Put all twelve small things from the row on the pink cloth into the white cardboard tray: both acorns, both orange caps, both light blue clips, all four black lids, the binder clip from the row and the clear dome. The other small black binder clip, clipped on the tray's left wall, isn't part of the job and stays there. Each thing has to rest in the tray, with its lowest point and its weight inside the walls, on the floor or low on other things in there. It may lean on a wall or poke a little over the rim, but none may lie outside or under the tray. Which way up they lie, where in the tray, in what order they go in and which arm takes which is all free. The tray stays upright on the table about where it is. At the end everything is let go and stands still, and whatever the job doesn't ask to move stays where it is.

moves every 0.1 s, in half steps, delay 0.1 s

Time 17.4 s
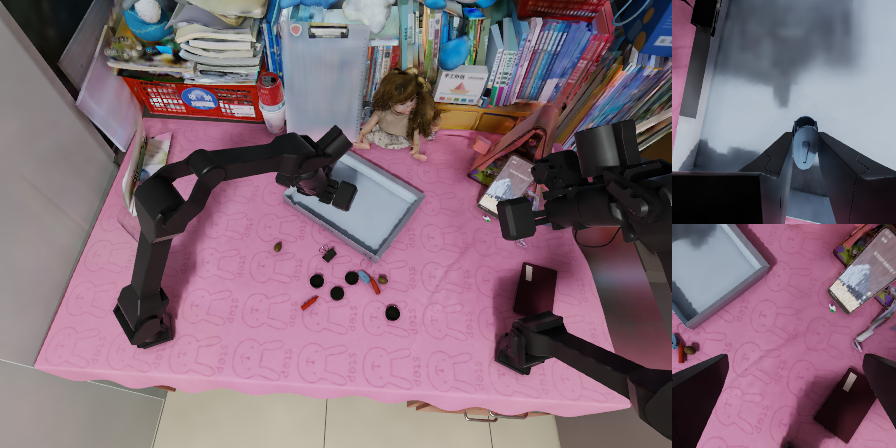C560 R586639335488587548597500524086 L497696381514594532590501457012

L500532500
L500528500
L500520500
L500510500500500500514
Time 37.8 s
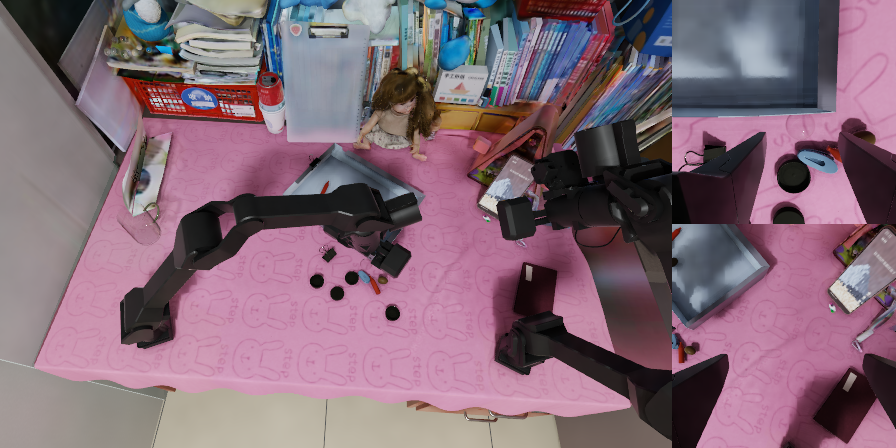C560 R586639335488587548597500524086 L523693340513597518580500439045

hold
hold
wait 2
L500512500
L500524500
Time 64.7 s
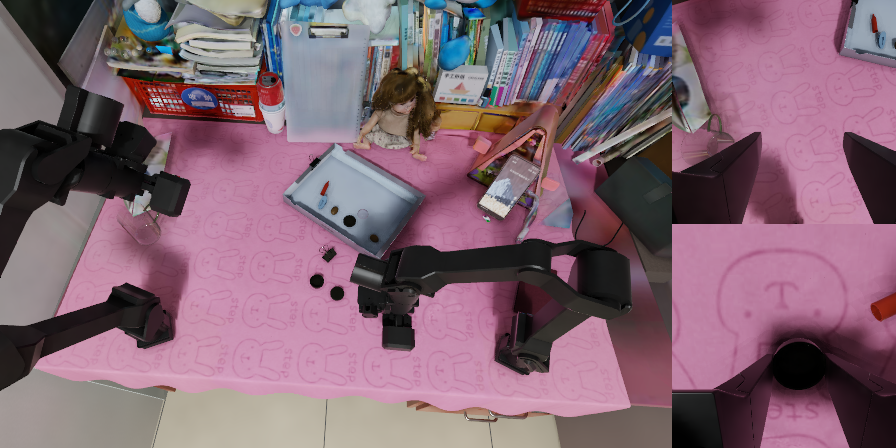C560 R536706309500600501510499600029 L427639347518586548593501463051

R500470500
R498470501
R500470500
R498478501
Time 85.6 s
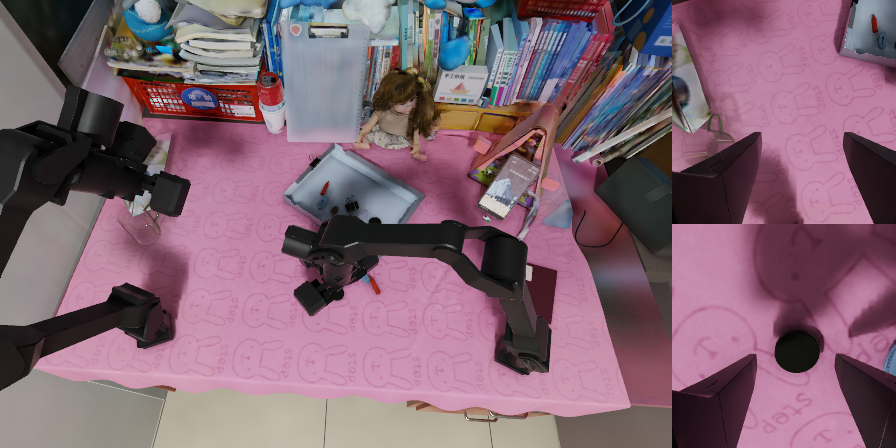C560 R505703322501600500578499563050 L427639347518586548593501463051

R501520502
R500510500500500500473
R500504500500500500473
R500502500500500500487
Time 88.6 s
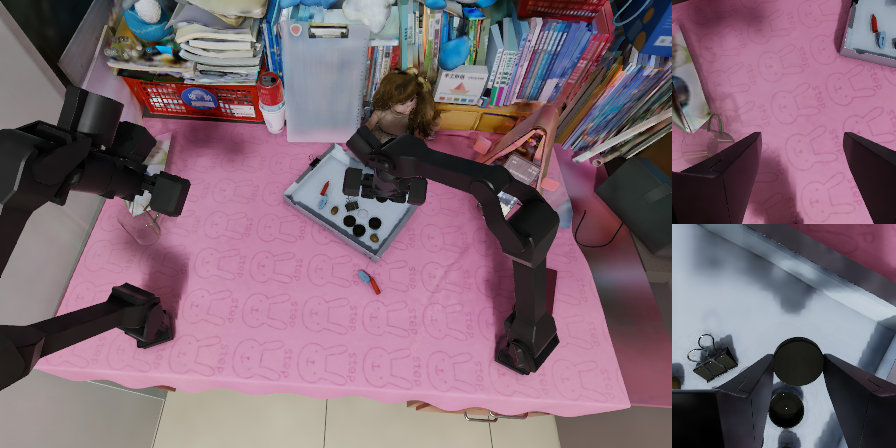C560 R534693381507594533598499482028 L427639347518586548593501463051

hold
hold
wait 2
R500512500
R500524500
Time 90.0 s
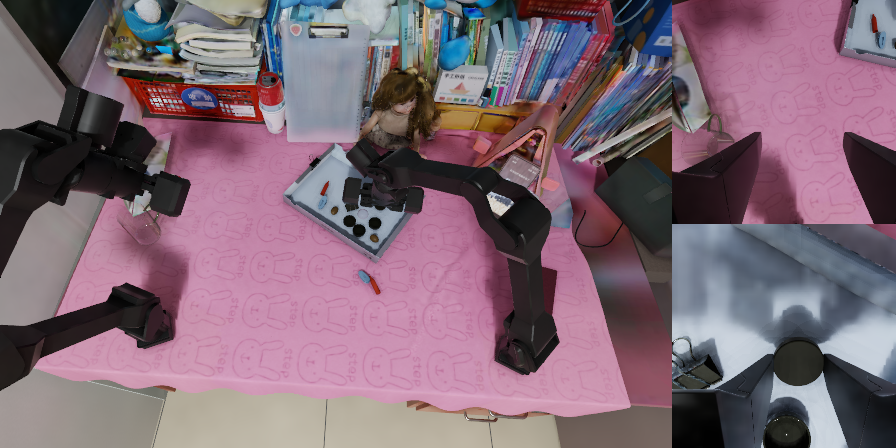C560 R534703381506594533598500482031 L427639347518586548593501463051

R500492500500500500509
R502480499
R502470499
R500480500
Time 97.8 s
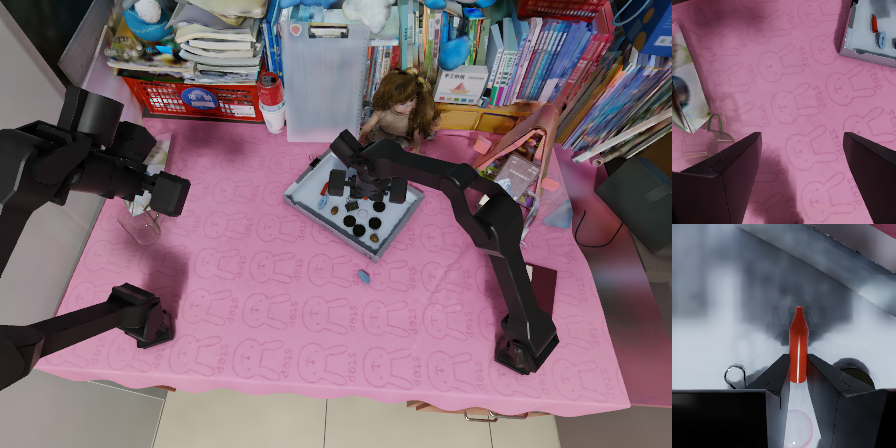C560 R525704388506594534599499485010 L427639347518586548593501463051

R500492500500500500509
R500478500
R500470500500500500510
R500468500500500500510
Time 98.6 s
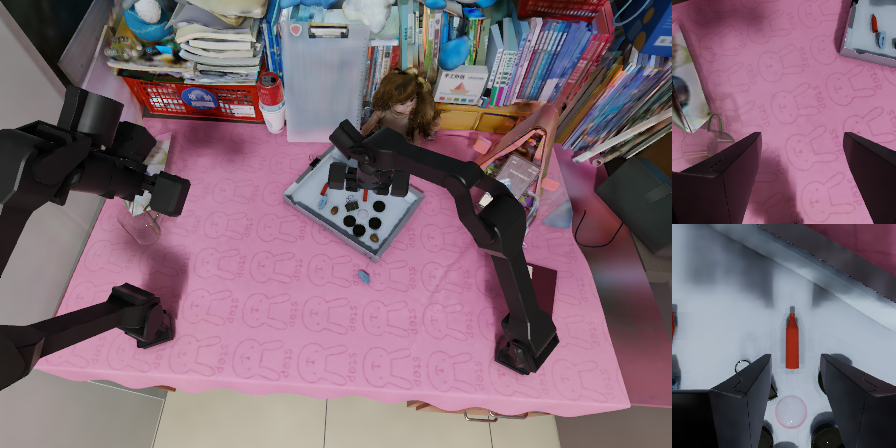C560 R525696388506594534599499485031 L427639347518586548593501463051

hold
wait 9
R491500474496490498500
R472502411484464495500
R457502334471434492500
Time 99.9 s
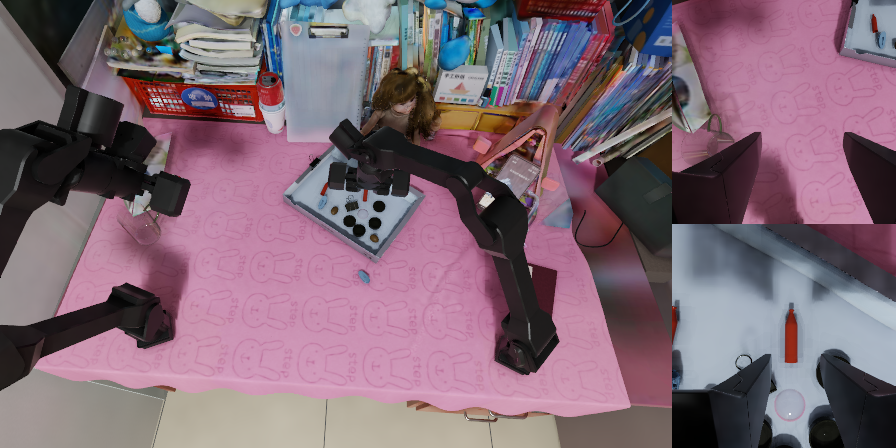C560 R524695384505595532599498490031 L427639347518586548593501463051

R466504280462414489500
R491504269460412487500
R511502299464422489500
R518502371477450493500
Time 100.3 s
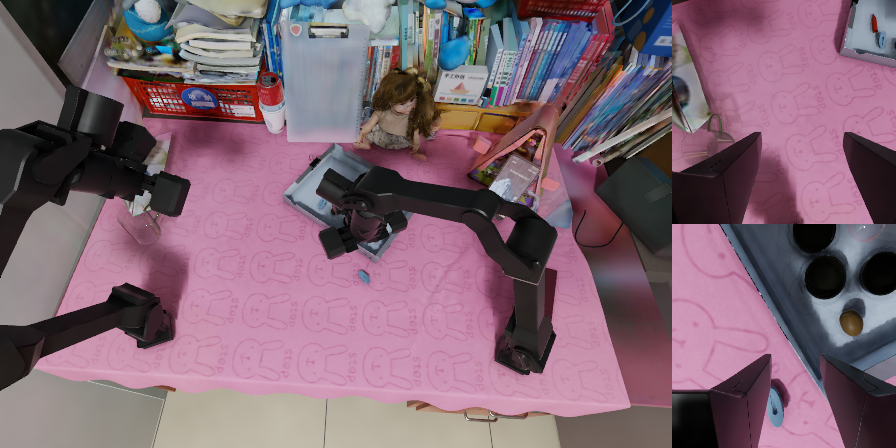C560 R519695343500600508589496545031 L427639347518586548593501463051

R510500447492478499500
R503500490
hold
hold
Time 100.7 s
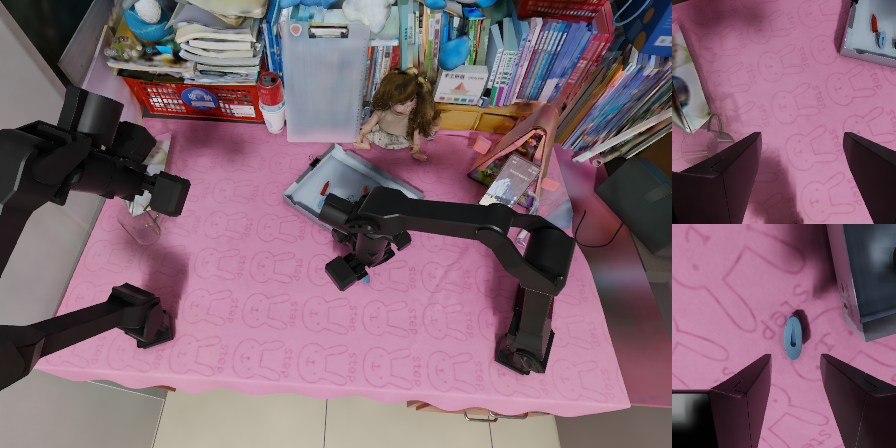C560 R521695331501600501581499558031 L427639347518586548593501463051

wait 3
R500510500
R498522501
R500532500
R500532500
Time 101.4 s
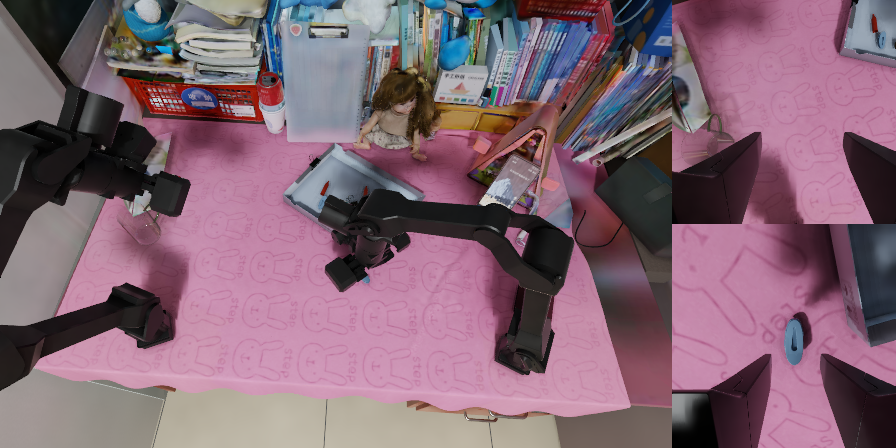C560 R521697331501600501581499558031 L427639347518586548593501463051

R500532500
R500532500
R500532500
R500526500
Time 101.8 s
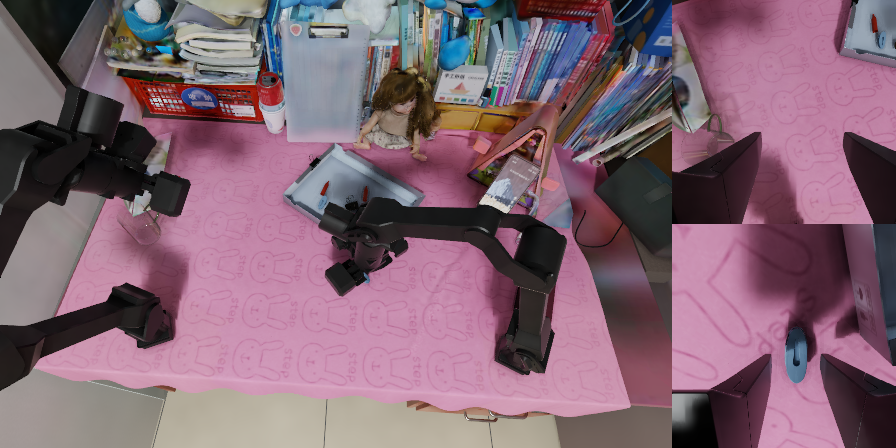C560 R521704331501600501581499558031 L427639347518586548593501463051

R500516500499500498476
R502508499499500498476
R500504500500500500489
hold
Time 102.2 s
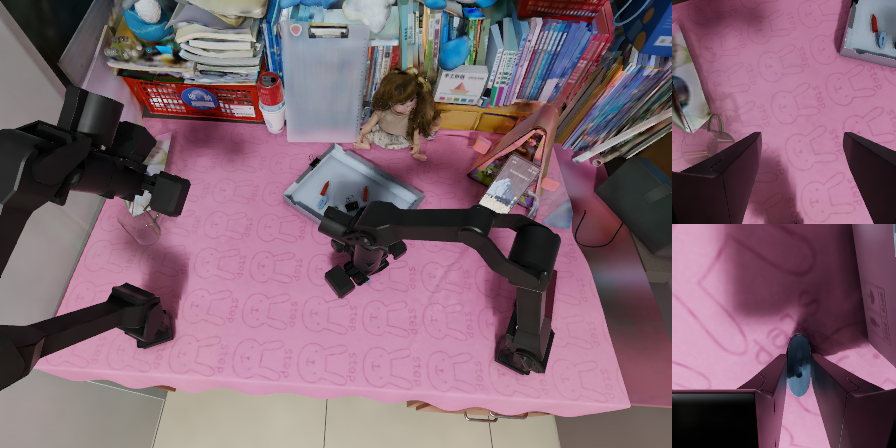C560 R521706331501600501581498558012 L427639347518586548593501463051

R500490500
R500478500
R500470500
R500470500
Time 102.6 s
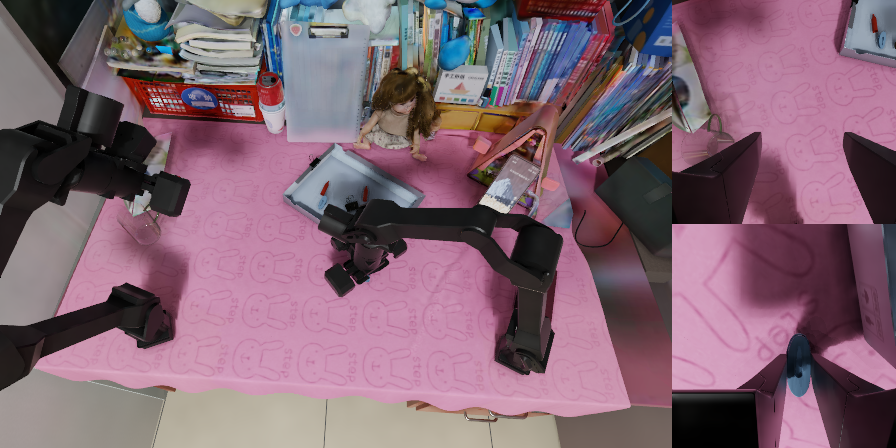C560 R521704331501600501581498558012 L427639347518586548593501463051

R500470500
R500482500
R500482500
R500476500
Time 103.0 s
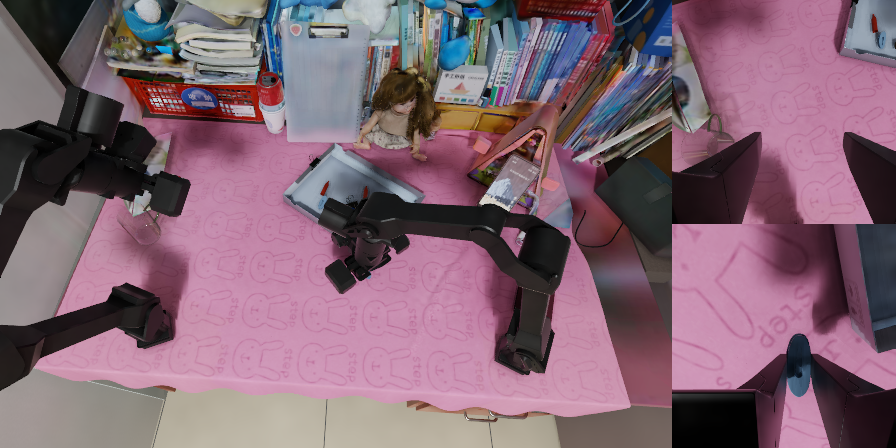C560 R521699331501600501581499558012 L427639347518586548593501463051

R500470500
R500470500
R498470501
R500482500
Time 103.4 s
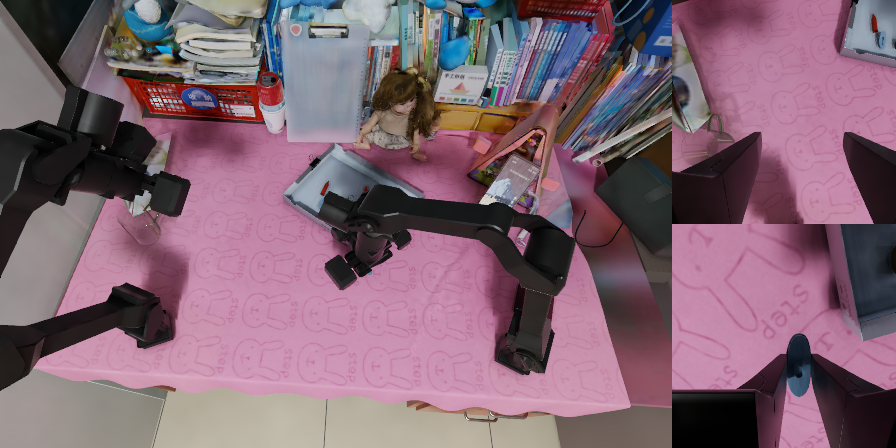C560 R521693331501600501581498558012 L427639347518586548593501463051

R500494500
hold
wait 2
R491504527505504504490
R468508594520514513490
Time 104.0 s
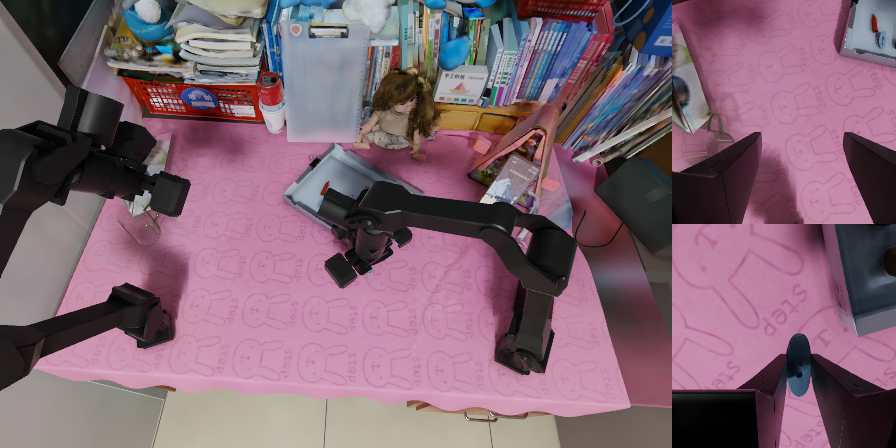C560 R520692332501600501581499558012 L427639347518586548593501463051

R454510678535528523490
R463508739549538528490
R488500755554542525490
R512494724547538519490
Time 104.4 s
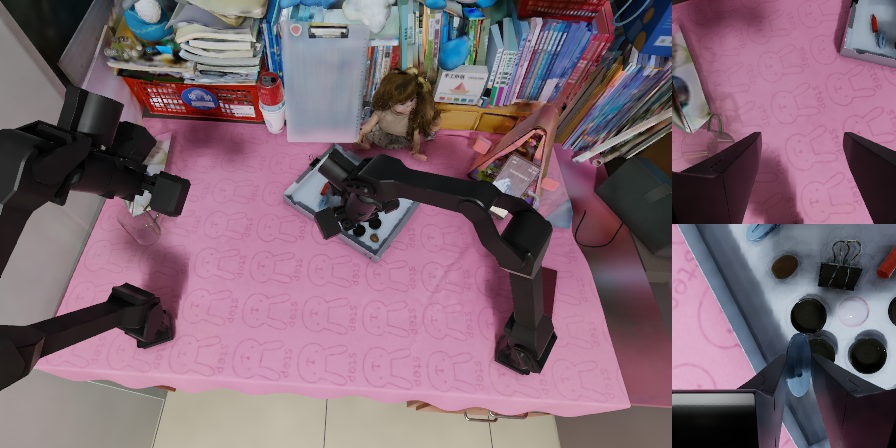C560 R514694368489595528591499540012 L427639347518586548593501463051

R519494648531526511490
R511498562514510505490
R501500512
hold
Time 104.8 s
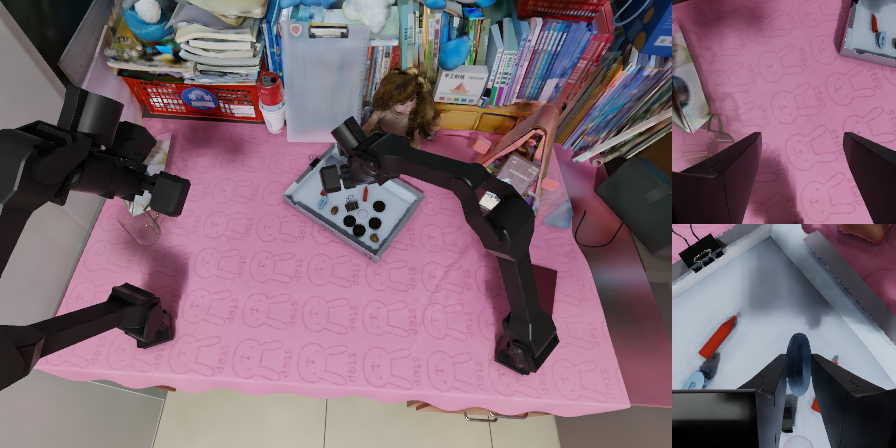C560 R516694394488588547597499526012 L427639347518586548593501463051

hold
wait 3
R500512500
R500520500
R500526500
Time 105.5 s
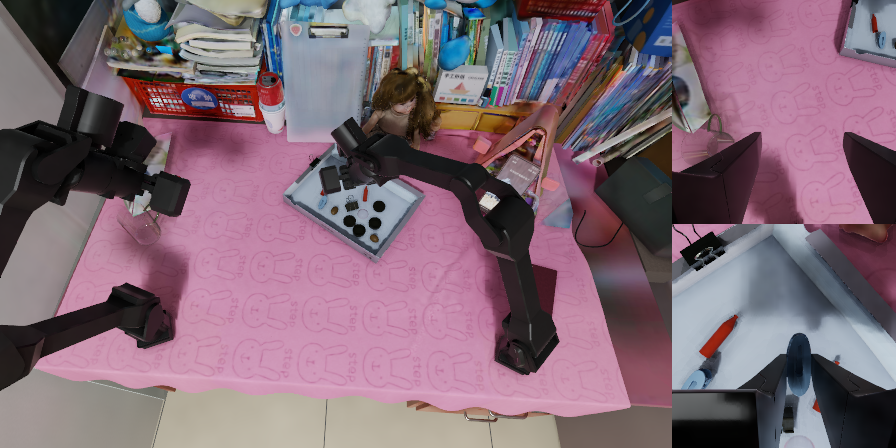C560 R516695394488587547596500526012 L427639347518586548593501463051

R500526500
R500522500
R500520500
R502518499
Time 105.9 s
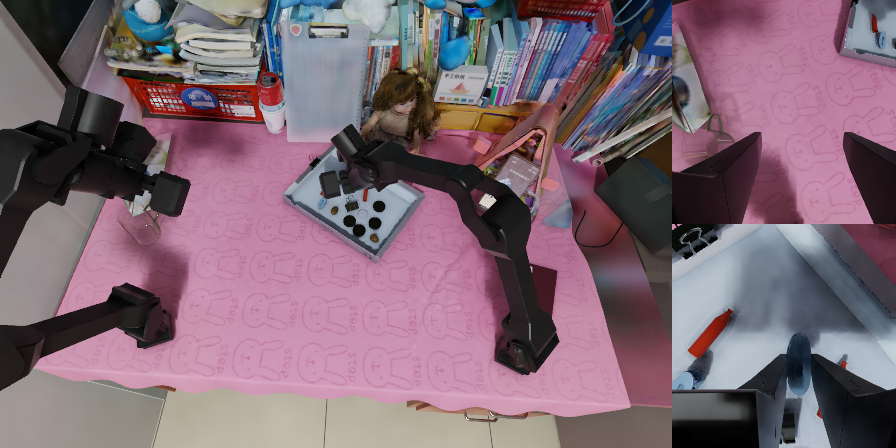C560 R516699394488587547596500526012 L427639347518586548593501463051

R502516499
R500512500
R500510500499500498514
R502508499500500500512
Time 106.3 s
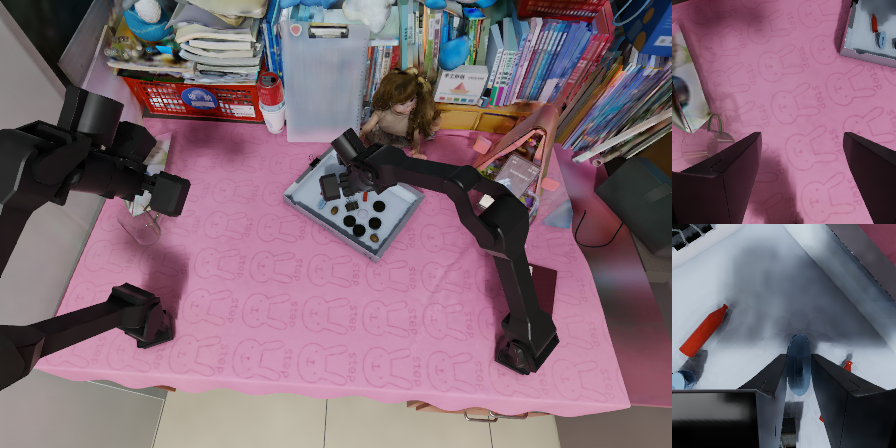C560 R516702394488588547596499526012 L427639347518586548593501463051

R500492500500500500537
R502480499500500500524
R500468500500500500514
R500476500
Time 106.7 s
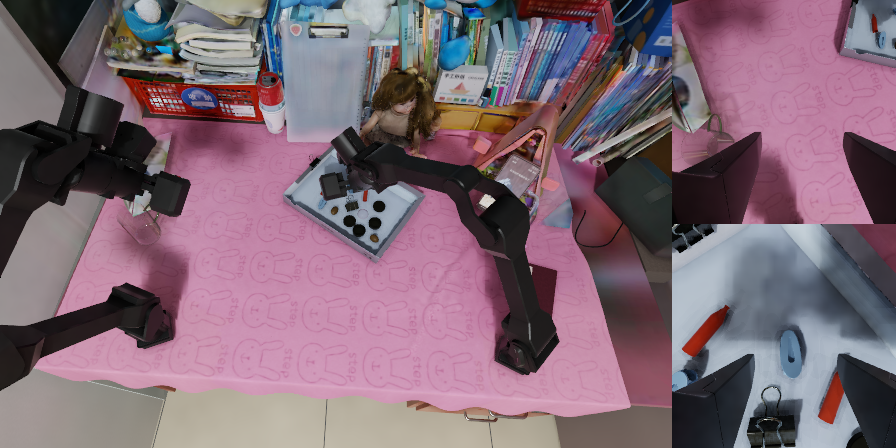C560 R516700394488588547596499526053 L427639347518586548593501463051

R500490500
hold
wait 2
R499492488497500500500
R498466464493500498500
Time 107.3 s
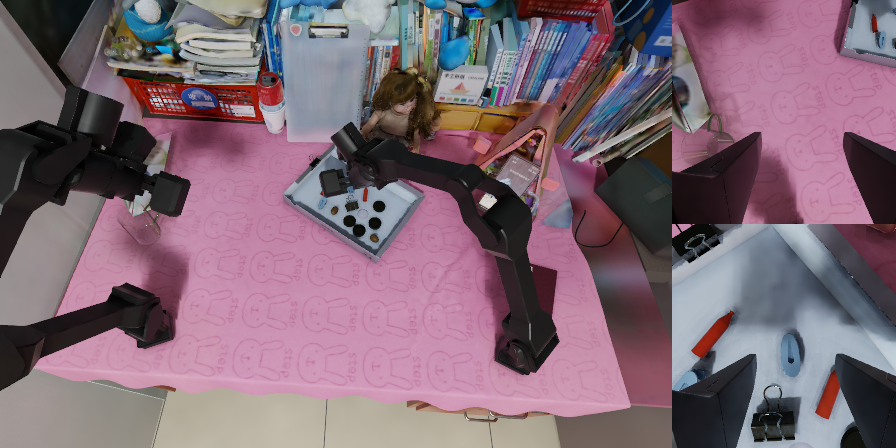C560 R516697393488588546596499527050 L427639347518586548593501463051

R499432433488498497500
R503410408483498498500
R511408402482500496500
R516420412485500496500
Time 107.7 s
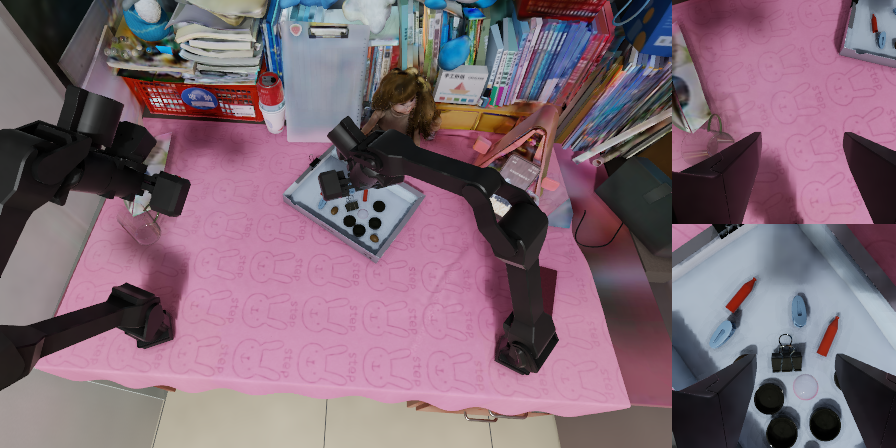C560 R516684380490592538596499527050 L427639347518586548593501463051

R513446440490500497500
R508478474
R501496494
hold
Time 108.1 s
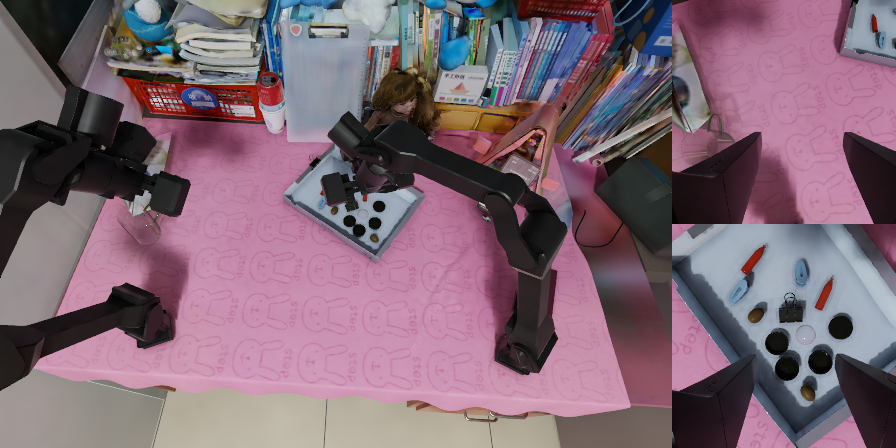C560 R518674370491594533596499528050 L427639347518586548593501463051

hold
hold
hold
hold
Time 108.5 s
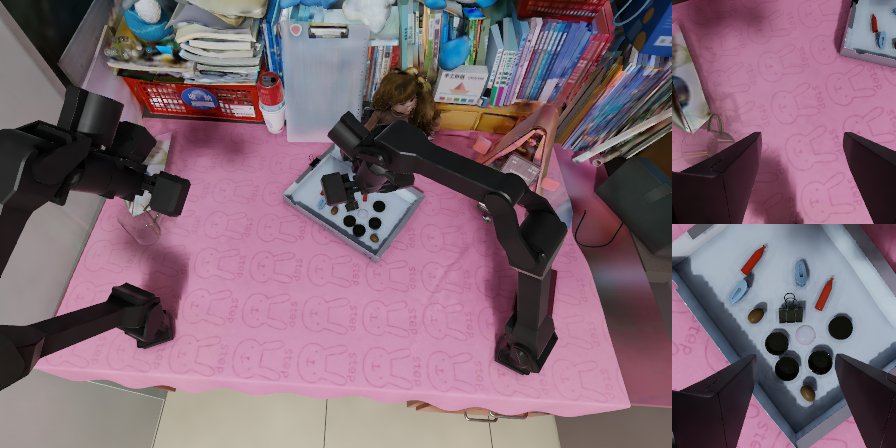C560 R518674370491594533596499527050 L427639347518586548593501463051

hold
hold
hold
hold
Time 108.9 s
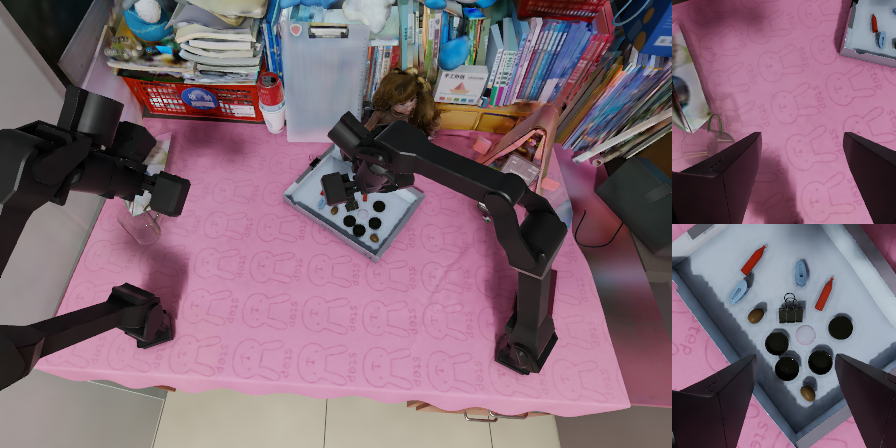C560 R518674370491594533596499527050 L427639347518586548593501463051

hold
hold
hold
hold
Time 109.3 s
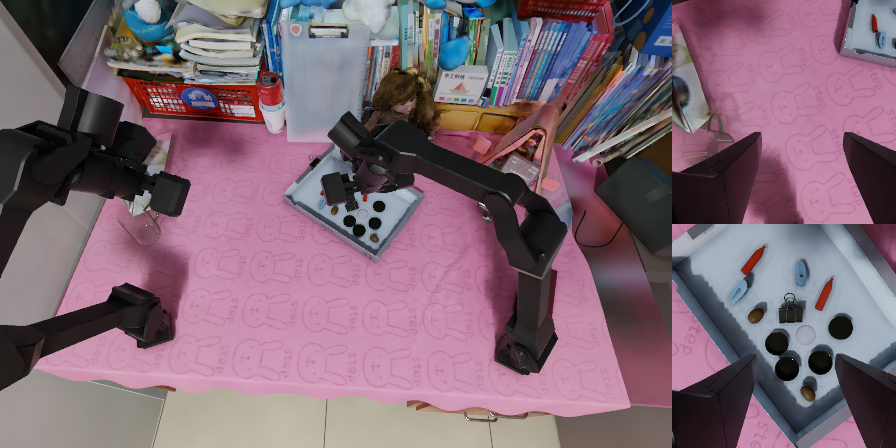C560 R518674370491594533596499527050 L427639347518586548593501463051

hold
hold
hold
hold
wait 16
done
